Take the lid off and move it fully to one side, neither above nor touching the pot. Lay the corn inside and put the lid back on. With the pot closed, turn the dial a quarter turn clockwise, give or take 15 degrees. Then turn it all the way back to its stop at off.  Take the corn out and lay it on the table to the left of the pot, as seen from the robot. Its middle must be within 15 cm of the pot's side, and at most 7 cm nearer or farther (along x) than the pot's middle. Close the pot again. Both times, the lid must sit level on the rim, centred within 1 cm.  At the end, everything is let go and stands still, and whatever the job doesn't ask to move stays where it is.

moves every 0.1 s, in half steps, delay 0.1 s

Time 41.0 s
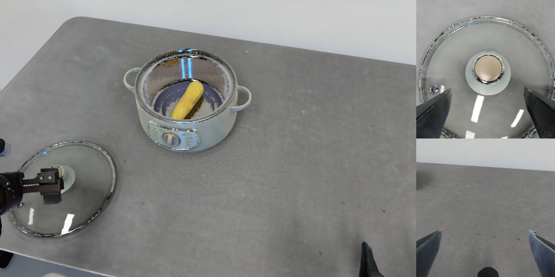C556 R573625282506526596600502494087 L415629312495582557599500510073

L500494500
L500494502
L500494500
L500494500
L500494500
L500494502
L500494502
L500496500
L500496500
L500496500
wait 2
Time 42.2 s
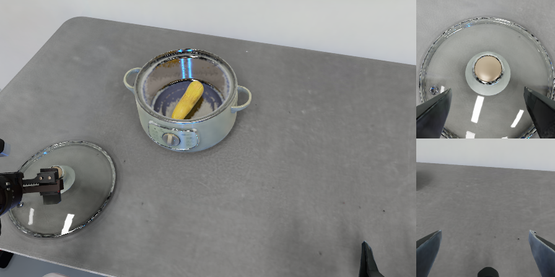C556 R573625282506526596600502494087 L416629312495582558600500510073

hold
hold
hold
L499518515
L500536527
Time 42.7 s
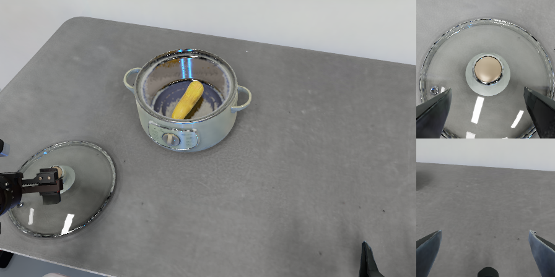C556 R573625282506526596600502494087 L415629313495581558600500510073

L497548540
L495550548
L495538542
L498522533
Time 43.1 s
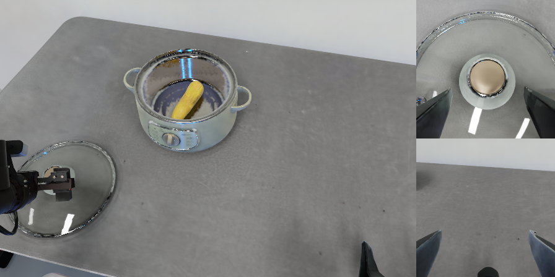C556 R573625282506526596600502494087 L415639318496583556600499509073

L498516527
L497518521
L497508515502498500460
L498500509502498500460
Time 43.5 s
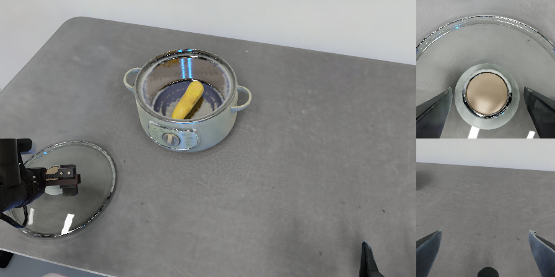C556 R573625282506526596600502494087 L415643322496582557600499508066

L499498504502498500460
L499498504502498500460
L499498504502498500460
L499498504502498500460
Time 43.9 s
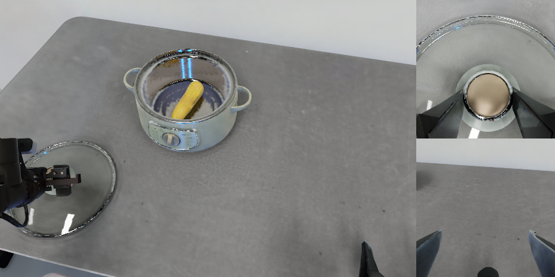C556 R573625282506526596600502494087 L415643322495582557600499509046

L499474504
L499450504
L499418506
L498390519509500502490
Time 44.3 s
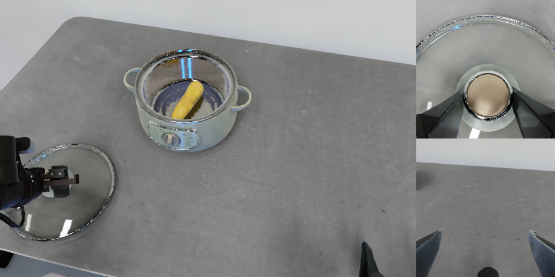C556 R573625282506526596600502494087 L415640320496584553600499509046

L502380526511502502490
L507384523511504502490
L518386523508508500490
L525382527508510500490
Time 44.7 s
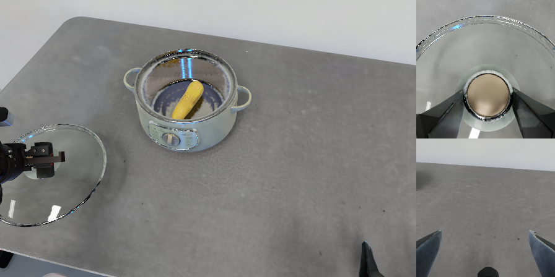C556 R573625282506526596600502494087 L416622322496584554600499508046

L531384536508514500490
L536388539508516500490
L532410534508514500490
L527428529508512500490
